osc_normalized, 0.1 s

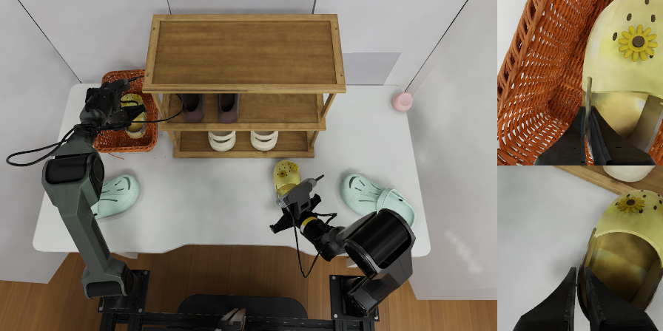R 242 -113 54, 56 45 -69, 60 -80 -4, 7. L 467 385 89, 18 13 -98, 50 -87 -3, 5. Camera -25 -31 1021, 37 2 -93, 4 -100 -1

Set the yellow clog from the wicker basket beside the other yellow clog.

[0.000, 0.000, -0.017, 0.000, 0.000, 0.000, 1.00, -0.001, 0.000, 0.025, 0.000, 0.000, 0.000, 1.00]
